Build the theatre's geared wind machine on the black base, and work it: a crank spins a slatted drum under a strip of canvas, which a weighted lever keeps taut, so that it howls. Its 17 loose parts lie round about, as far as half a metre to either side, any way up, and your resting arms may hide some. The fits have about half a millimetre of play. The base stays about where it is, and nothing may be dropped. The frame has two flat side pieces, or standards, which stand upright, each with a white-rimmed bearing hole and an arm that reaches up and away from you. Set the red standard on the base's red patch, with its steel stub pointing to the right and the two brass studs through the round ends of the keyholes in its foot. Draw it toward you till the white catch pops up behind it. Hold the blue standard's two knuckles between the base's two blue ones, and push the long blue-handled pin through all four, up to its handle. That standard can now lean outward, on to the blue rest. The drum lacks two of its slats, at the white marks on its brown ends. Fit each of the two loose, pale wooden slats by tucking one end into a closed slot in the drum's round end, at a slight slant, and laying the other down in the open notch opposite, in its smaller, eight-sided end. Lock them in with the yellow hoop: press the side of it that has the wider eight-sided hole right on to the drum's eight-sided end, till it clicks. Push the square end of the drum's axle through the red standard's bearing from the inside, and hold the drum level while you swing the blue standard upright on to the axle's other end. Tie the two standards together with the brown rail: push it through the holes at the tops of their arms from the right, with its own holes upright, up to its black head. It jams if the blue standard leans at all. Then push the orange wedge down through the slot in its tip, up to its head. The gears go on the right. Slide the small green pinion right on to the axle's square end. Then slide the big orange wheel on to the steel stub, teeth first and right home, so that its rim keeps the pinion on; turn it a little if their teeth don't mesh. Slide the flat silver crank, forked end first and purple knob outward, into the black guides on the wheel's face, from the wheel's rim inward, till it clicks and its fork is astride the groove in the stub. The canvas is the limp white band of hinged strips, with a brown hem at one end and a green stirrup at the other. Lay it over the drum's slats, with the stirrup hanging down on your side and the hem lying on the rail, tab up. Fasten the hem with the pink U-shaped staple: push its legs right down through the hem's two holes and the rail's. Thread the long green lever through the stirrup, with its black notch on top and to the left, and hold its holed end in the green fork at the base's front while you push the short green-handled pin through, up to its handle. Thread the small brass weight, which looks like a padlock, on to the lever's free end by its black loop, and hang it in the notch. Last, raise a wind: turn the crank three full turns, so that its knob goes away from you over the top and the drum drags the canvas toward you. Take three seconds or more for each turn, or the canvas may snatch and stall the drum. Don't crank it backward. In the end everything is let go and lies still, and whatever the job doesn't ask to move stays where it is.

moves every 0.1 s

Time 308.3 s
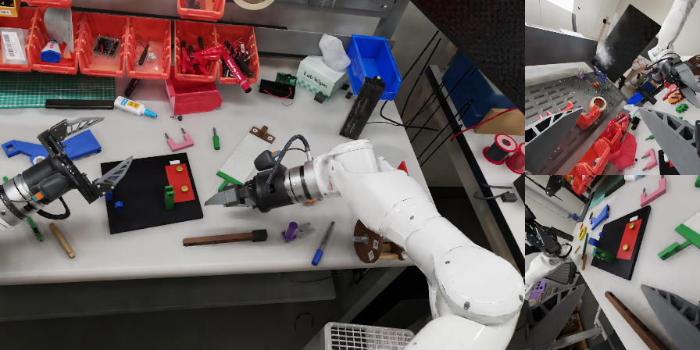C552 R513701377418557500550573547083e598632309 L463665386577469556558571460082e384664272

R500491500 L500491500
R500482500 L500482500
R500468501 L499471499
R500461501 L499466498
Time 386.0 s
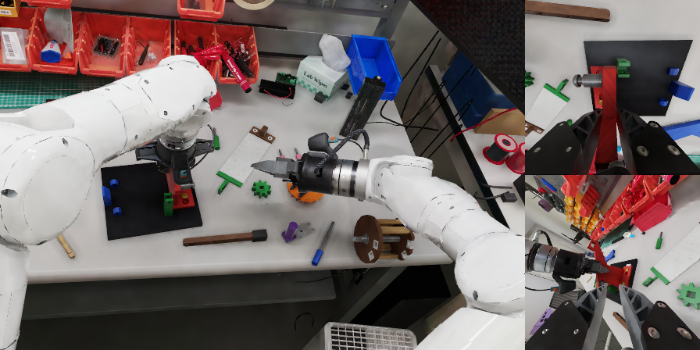C552 R528680389410534527543578545018e596613304 L487697395493597522404500471012e458595312

hold
L500500501
L499500502
L498499503
L498499504
L497499505
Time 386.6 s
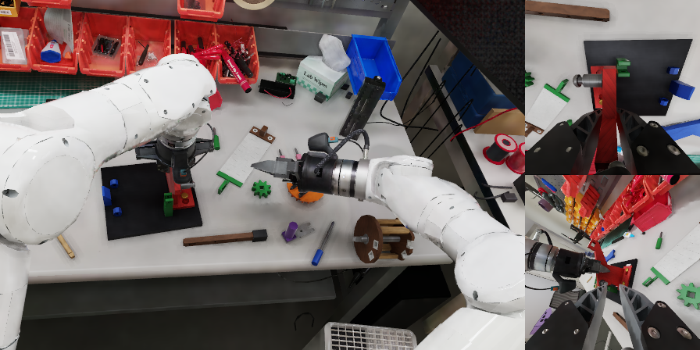C552 R528680389410534527543578545018e596613304 L487697395493597522404500472012e458595312

L497499507
L497499508
L496499510
L500500500500500500490
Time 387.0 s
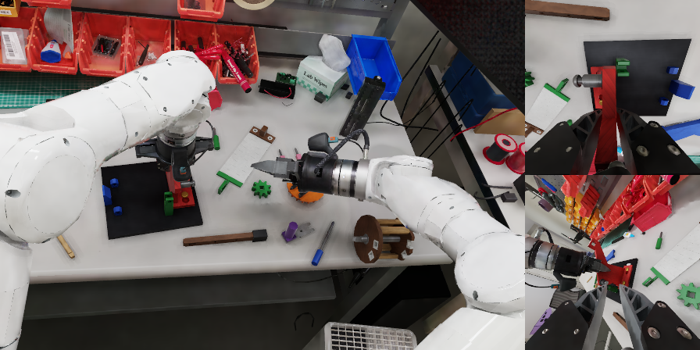C552 R528680389410534527543578545018e596613304 L487697396494598521404500472012e458596313

L500500500
hold
hold
hold
L499500501500500500514
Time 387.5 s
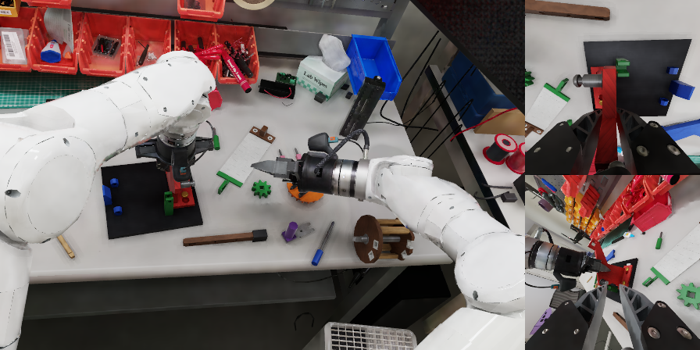C552 R528680389410534527543578545018e596613304 L487697396494598521404500472013e458596313

L499500501500500500514
L500500501500500500511
hold
hold
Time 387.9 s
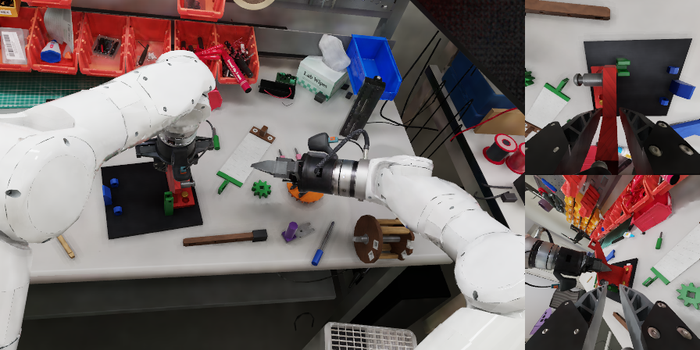C552 R528680389410534527543578545018e596613304 L487697396494598521404500472024e458596313

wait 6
L500495499
L500490498
L502483497
L502480495
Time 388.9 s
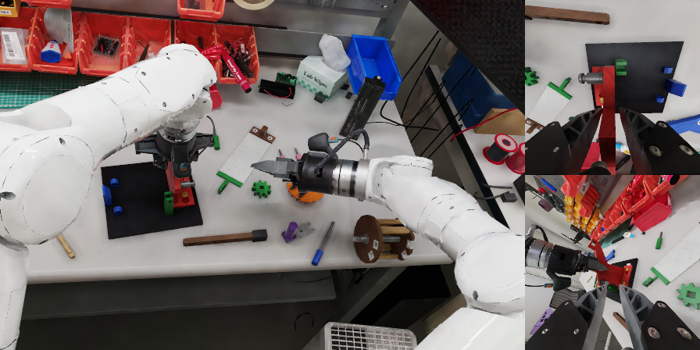C552 R528680389410534527543578545018e596613304 L487692395494598521404500472024e458594312

L502475495
L502472494
L502471495
L502471495
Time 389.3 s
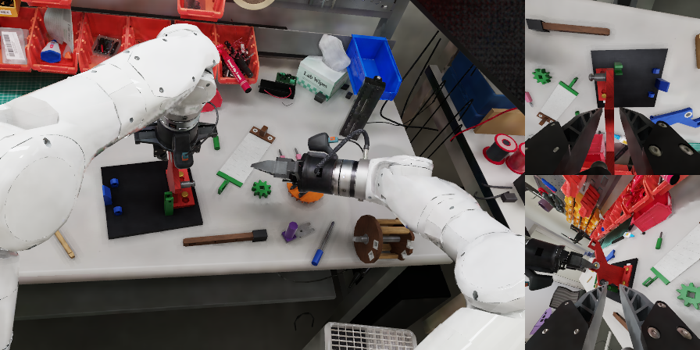C552 R528680389410534527543578545018e596613304 L487682393493598520404499472024e457590308

L497477497500497498500
L493482499500495496500
L486492502499492495500
L482498503498490493500
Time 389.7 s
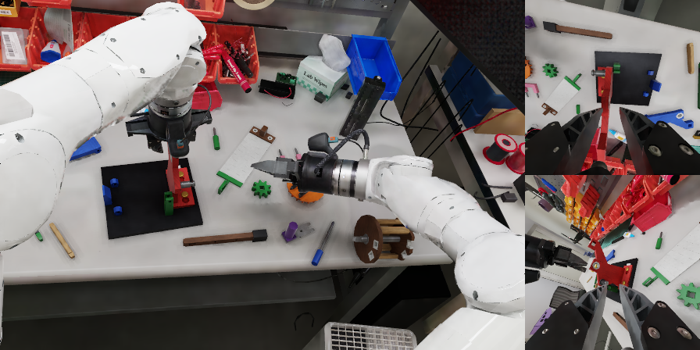C552 R528680389410534527543578545018e596613304 L484676392498598519407505464024e453588307

L478507505497487491507
L476511506497484490507
L477513506497484490509
L479512506497484490506
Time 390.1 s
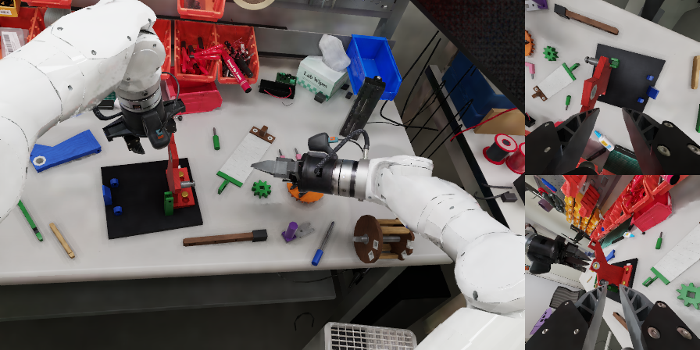C552 R528680389410534527543578545018e596613304 L475680395508599515418515445034e445591309

L480512505497484489509
L479511505497484489506
L479512505496483490509
L480512505496483490506
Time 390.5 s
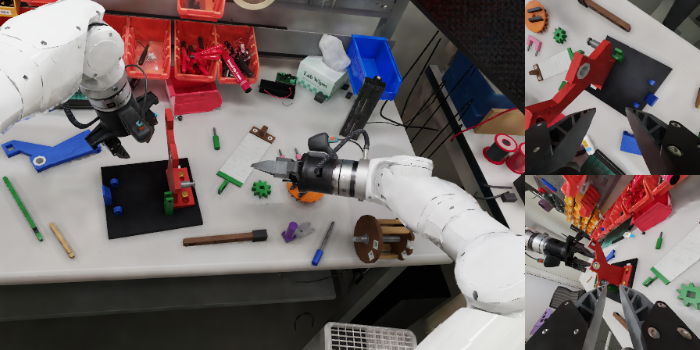C552 R528680389410534527543578545018e596613304 L468685397520597513436523427045e436594311

L479511506497484490509
L478511506497484489506
L479512506497484489509
L479512506497483490507
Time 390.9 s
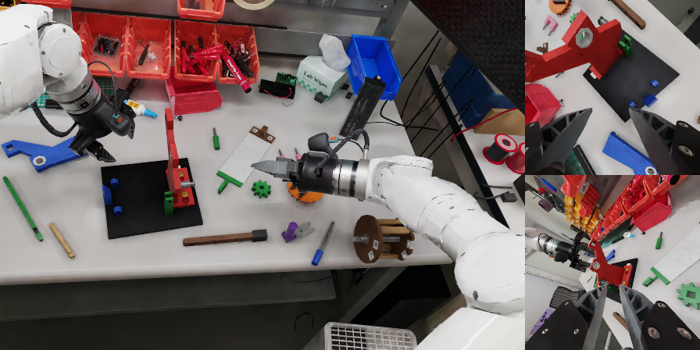C552 R528680389410534527543578545018e596613304 L460689399531594515458527413055e427599311

L480511506497483490509
L480511506497484489506
L479512506497484489507
L479512506497484490505
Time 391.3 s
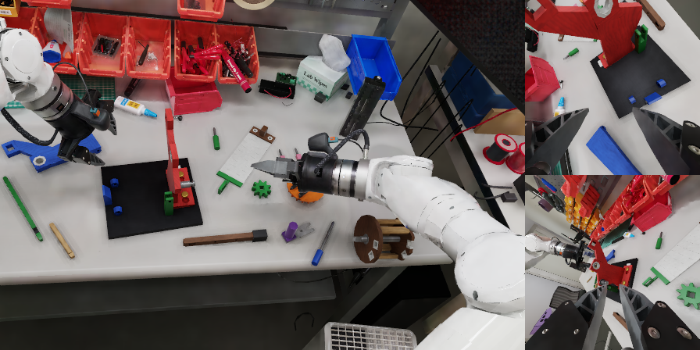C552 R528680389410534527543578545018e596613304 L452694401542589519483528405065e419604311

L479512506497484490505
L479511506497483489500
L479512506496483489500
L479512506496484490500
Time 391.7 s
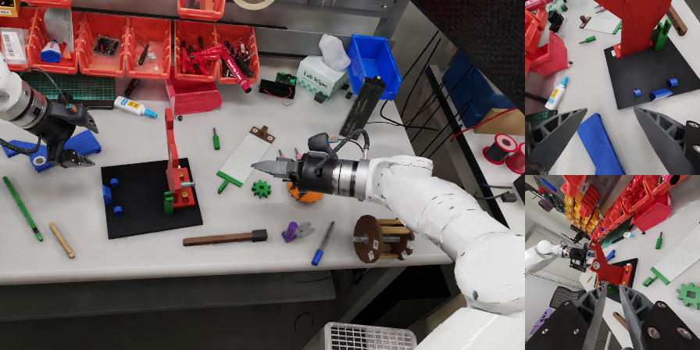C552 R528680389410534527543578545018e596613304 L444699403550583525510523403068e412609310

L480511506497484490500
L480510506497484489500
L480511505497484489500
L480511506497483490500
